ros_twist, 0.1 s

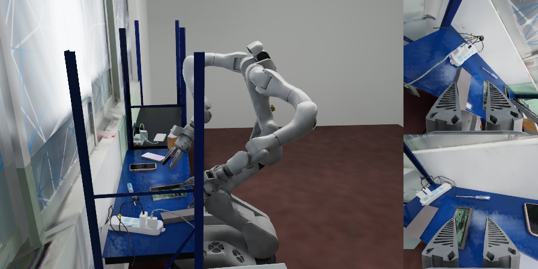R 322 149 129, 57 38 -72, 43 -89 -13, 88. L 221 478 127, 72 -28 -64, 33 -67 67, 90. Base. Camera 211 1880 931, -4 -94 -34, -100 4 0

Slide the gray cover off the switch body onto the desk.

finished: true
